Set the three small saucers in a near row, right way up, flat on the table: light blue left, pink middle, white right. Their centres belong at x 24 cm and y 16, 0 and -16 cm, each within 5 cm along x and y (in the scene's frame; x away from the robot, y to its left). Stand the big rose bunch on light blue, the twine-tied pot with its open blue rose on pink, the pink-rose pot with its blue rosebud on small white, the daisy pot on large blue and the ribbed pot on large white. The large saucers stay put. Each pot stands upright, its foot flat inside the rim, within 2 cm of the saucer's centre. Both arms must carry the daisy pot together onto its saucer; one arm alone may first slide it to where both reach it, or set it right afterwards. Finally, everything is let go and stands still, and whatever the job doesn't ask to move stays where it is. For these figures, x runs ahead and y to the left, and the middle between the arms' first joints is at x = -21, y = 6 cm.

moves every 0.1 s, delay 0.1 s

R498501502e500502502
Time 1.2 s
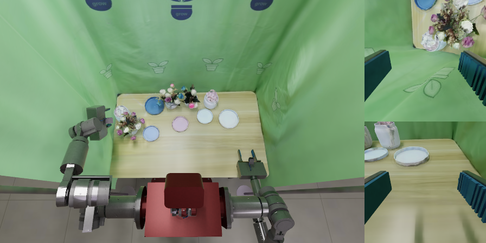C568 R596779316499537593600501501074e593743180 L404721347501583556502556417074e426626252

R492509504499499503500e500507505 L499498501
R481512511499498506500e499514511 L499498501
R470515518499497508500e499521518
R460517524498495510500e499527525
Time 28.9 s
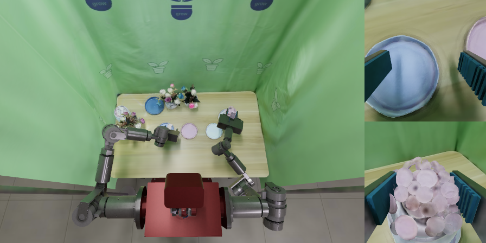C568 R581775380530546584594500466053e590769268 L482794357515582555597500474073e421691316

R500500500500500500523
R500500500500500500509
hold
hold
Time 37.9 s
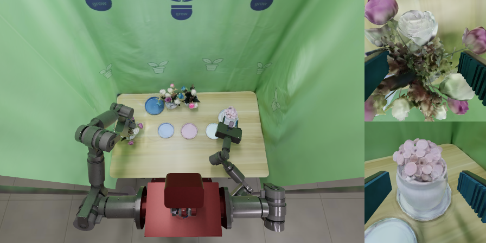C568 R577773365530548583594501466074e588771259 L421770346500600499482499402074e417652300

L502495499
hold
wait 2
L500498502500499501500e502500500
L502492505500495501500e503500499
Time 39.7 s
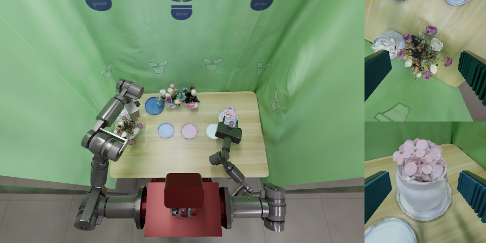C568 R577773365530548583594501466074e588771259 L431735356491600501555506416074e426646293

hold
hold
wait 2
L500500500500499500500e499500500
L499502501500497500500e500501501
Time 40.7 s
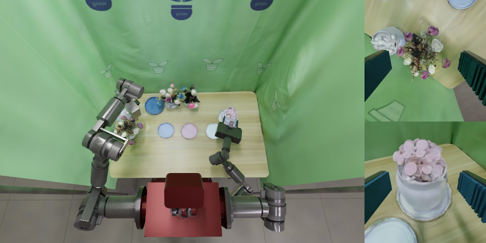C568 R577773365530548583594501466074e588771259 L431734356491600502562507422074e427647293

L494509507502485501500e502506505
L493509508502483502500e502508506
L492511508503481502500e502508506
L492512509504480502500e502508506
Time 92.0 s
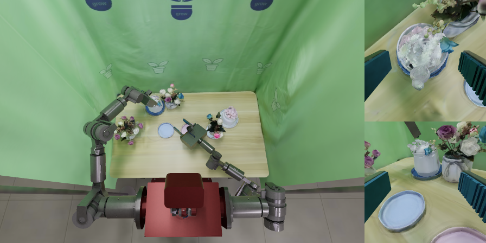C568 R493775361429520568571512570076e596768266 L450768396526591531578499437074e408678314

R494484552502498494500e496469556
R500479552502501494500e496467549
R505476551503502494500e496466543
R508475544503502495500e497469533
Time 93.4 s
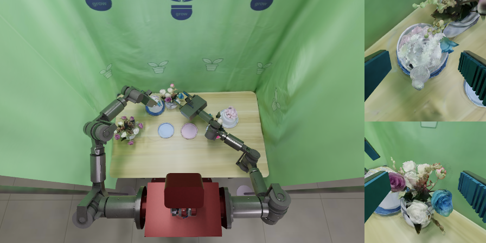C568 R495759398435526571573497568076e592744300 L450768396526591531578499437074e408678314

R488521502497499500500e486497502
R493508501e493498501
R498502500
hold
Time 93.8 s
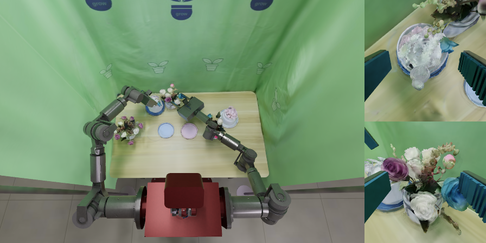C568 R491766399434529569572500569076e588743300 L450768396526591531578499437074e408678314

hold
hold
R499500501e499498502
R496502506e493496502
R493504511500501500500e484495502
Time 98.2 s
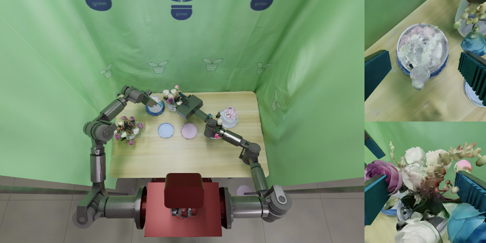C568 R488759398434531568572500570067e591734306 L450768396526591531578499437074e408678314

R506498497e507503498
R502500500
hold
hold
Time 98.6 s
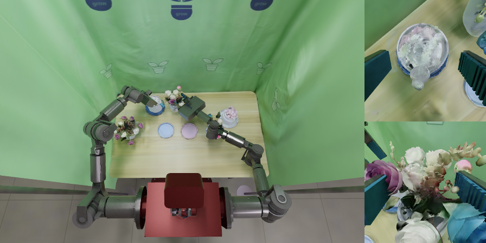C568 R492758395434530569572500569067e595736305 L450768396526591531578499437074e408678314

hold
R499501496e500504497
R496506484e501512492
R492512470499498500490e503521486
R493512460e503529479
R498509455e504534472
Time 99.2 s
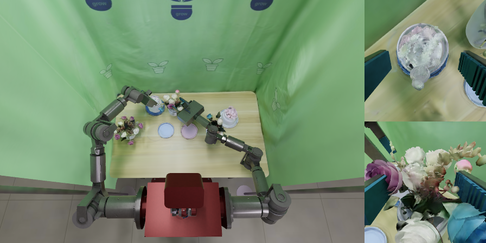C568 R489760386433530568571500570067e596743300 L450768396526591531578499437074e408678314

R507504454500502500490e505536466
R518498458500504501490e505536461
R528494464500506501490e505533457
R537492471500508500490e504529457
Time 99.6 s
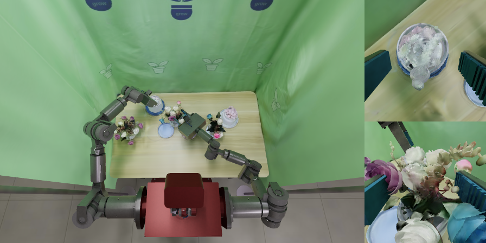C568 R494760367435529570573500568067e598758285 L450768396526591531578499437074e408678314

R542493477499509500490e504523459
R542495483499509500490e503518464
R536495488499508500490e502512472
R522500493499505499490e501506484
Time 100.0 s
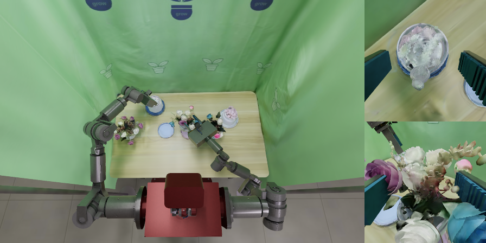C568 R511756358444529578581500558067e600767270 L450768396526591531578499437074e408678314

R509500497e501502494
hold
hold
hold
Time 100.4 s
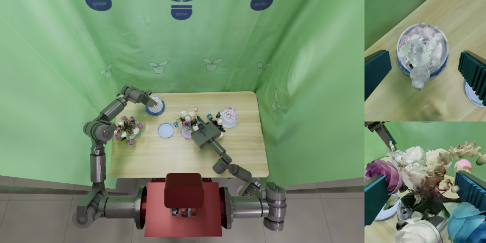C568 R514756357447530579583499556067e600768265 L450768396526591531578499437074e408678314

hold
R500508500e500502494
R500526500500501501490e502506481
R499541497e503507473
R498536494499499499490e503505478
R499516496e501502490
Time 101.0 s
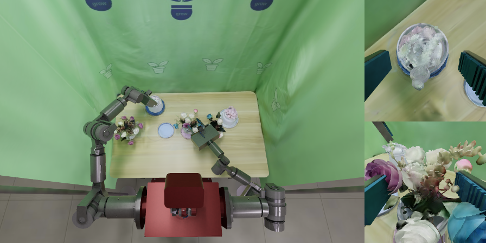C568 R514767356447530580583500555067e601770259 L450768396526591531578499437074e408678314

R500503499
hold
hold
hold
R500500500500500500514
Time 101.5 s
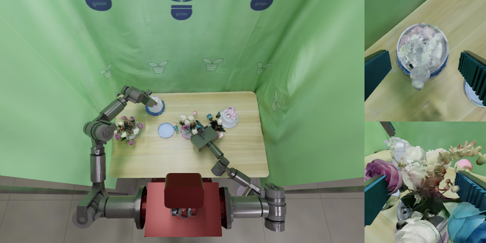C568 R514769355447530579583500556067e601771257 L450768396526591531578499437074e408678314

R500500500500500500509
hold
hold
hold
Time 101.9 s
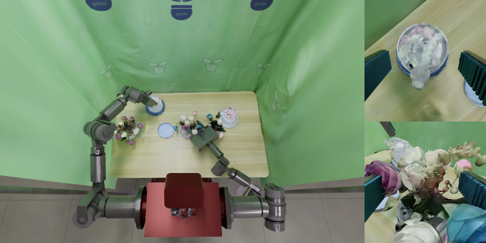C568 R514768355446530579583500556076e601771257 L450768396526591531578499437074e408678314

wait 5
R503498496e502501496
R510493486e508501489
R517487475e516500482
R522484468e521499479
R524483465e522497477
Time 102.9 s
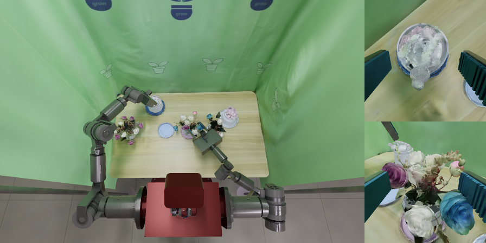C568 R518765350446529579583500556076e604771253 L450768396526591531578499437074e408678314

R520484470e518497481
R513490480e511498488
R505497493e504499496
hold
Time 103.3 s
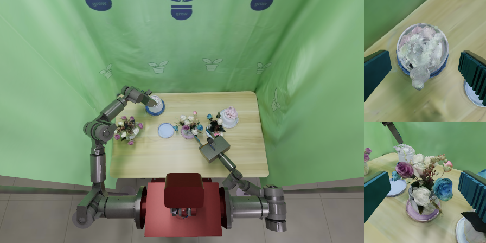C568 R526758338446529579583500556076e612770245 L450768396526591531578499437074e408678314

hold
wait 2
L498504495499501502500e503497499
L491514483495502505500e507495498
L480523470491504509500e513493497
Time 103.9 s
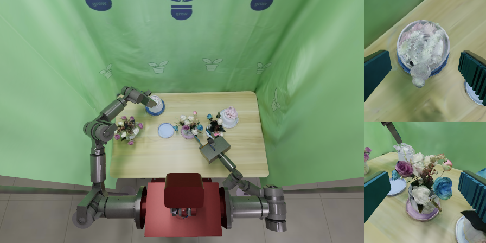C568 R526758338446529579583500556076e612770245 L449770394525592530578500437074e409678314

L470527460488505511500e518490496
L462525455487504512500e522489494
L460517456488502511500e523489493
L461509460489500509500e523490492
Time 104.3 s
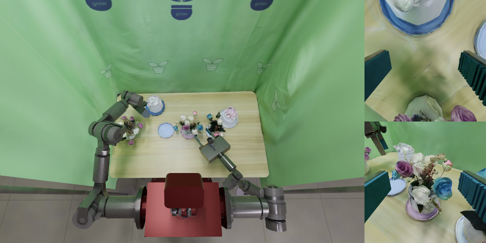C568 R526758338446529579583500556076e612770245 L436780376511599511573500432074e417674312

L466501468491499507500e521493492
L474497477494498505500e518494493
L486497487497498503500e511496496
L495499496e504498498
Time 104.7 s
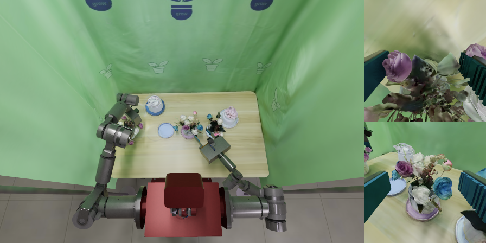C568 R526758338446529579583500556076e612770245 L423781364501600500574499433074e425671309

hold
hold
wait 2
L495501496e498495498
L483504485e494487495
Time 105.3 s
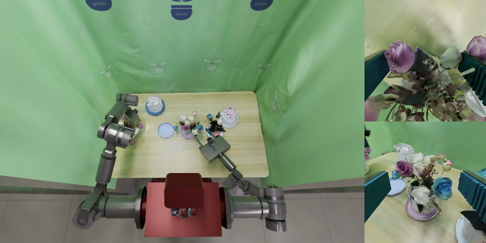C568 R526758338446529579583500556076e612770245 L421781363500600499575500434074e426671309

L476505477e492482493
L481502480e494485494
L492501491e498493497
hold
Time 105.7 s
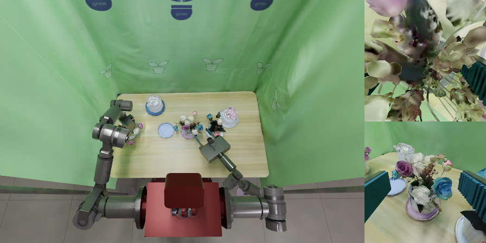C568 R526758338446529579583500556076e612770245 L414783355499600498574499433074e423665307

hold
hold
hold
L500500500500501500468
L501500500500501500468
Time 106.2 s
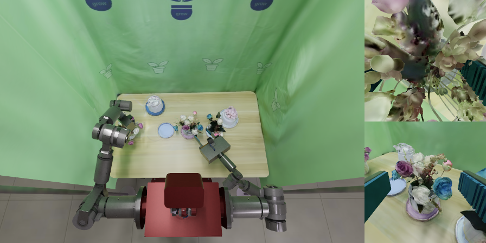C568 R526758338446529579583500556076e612770245 L413783355499600499574500433071e423665307

L500500500500500500475
L500500500500500500475
L500500500500500500475
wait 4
L500492500e499494497
L500476500e499485492
L500472501e500484491
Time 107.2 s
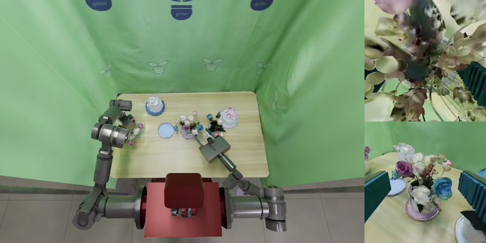C568 R526758338446529579583500556076e612770245 L414780354500600498574499433068e423664306

L500486501e500491495
L500497500
hold
hold
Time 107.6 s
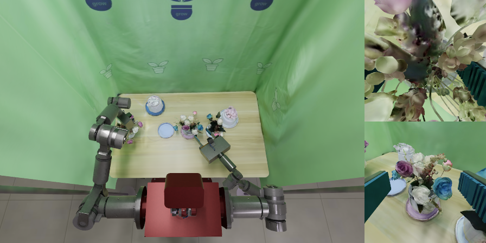C568 R526758338446529579583500556076e612770245 L414775355500600499574499433068e423660304

hold
L504501500500504500490e500500500
L517503500498514500490e502503502
L533504499497528500490e504507504
L547506497496539499490e507509505
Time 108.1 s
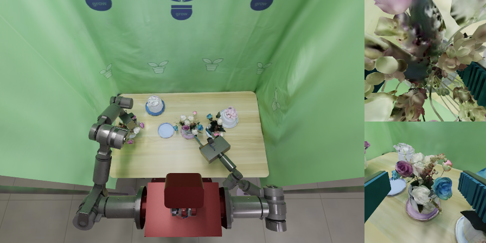C568 R526758338446529579583500556076e612770245 L419776355500600497563498422068e423661305

L557505497496546499490e509512506
L563503496497551499490e510514506
L567499496498553499490e511515506
L567496495500550498490e512515505
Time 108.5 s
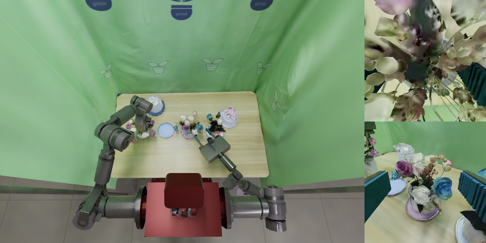C568 R526758338446529579583500556076e612770245 L444777354498600493495493400067e427666307

L564493495501547497490e512514504
L557491496502542497490e511514503
L548491495502533497490e509511502
L536491497503524498490e507508501
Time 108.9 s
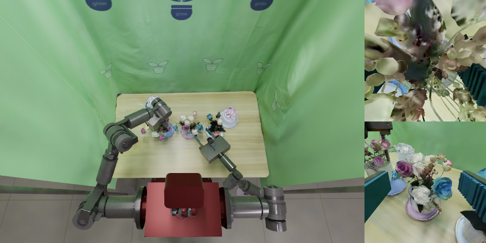C568 R526758338446529579583500556076e612770245 L469773352498600497433497425067e432672309

L520495498502514499490e504504500
L507498499500505499490e501501500
hold
hold
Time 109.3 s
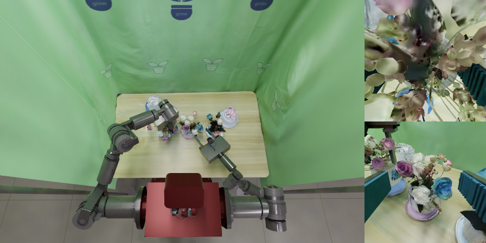C568 R526758338446529579583500556076e612770245 L477772351500600499421499439067e434674309

hold
hold
L500510501e501505501
L500530501e503516504
L500533500e503518505
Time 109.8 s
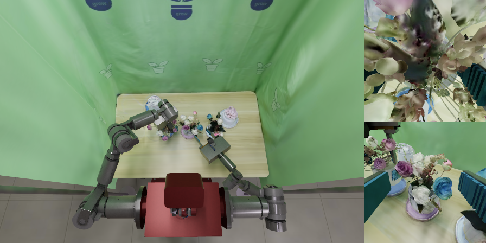C568 R526758338446529579583500556076e612770245 L477774352500600500421500439067e434675310

L500517499e501509502
L500503499
hold
hold
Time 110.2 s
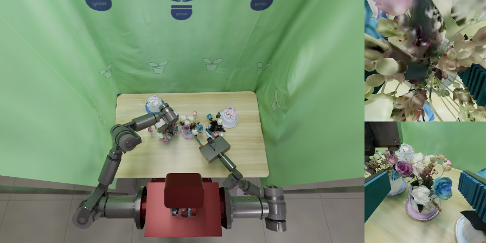C568 R526758338446529579583500556076e612770245 L477782351500600499420499440067e435680311

hold
L500500501500500500514
L500500500500500500508
hold
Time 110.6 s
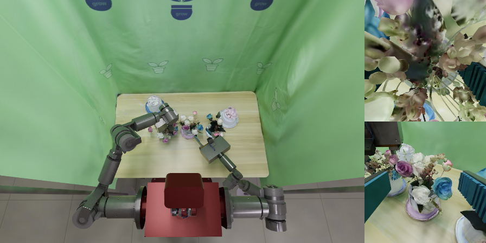C568 R526758338446529579583500556076e612770245 L477781351500600499420500439073e435680311

hold
hold
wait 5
L502491498e500494498
L508469492e501479493
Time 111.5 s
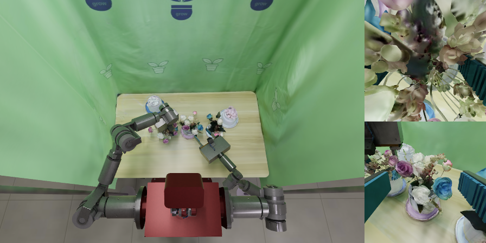C568 R526758338446529579583500556076e612770245 L477781352500600499420499439075e435678310

L513446483e501463486
L514437476e501457481
L511442476501501501500e501460479
L506462481e501474485
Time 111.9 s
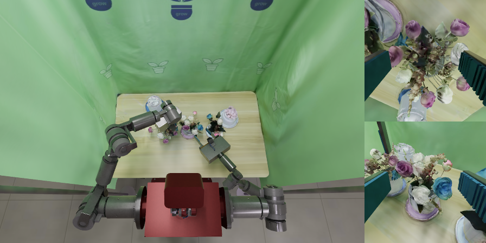C568 R526758338446529579583500556076e612770245 L481762345500600500421499439075e435666305

L502484493e500489494
L500497499
hold
hold
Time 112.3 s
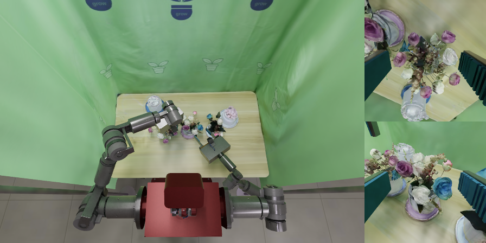C568 R526758338446529579583500556076e612770245 L483752340499600500420499440074e435659301

hold
hold
hold
hold
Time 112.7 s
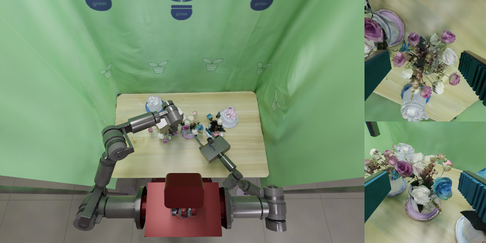C568 R526758338446529579583500556076e612770245 L483752340499600500420499440074e435659301

hold
hold
hold
hold
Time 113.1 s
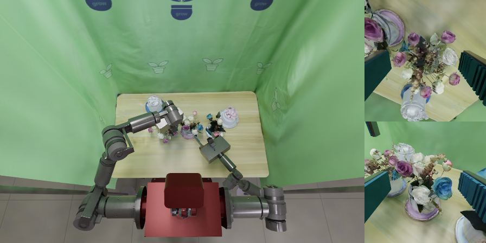C568 R526758338446529579583500556076e612770245 L483752340499600500420499440074e435659301

hold
hold
hold
hold
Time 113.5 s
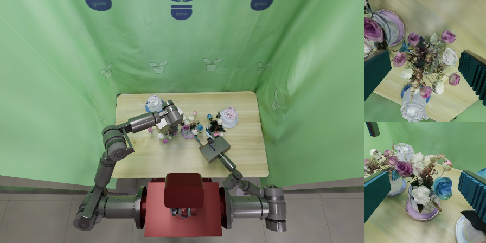C568 R526758338446529579583500556076e612770245 L483752340499600500420499440074e435659301

done
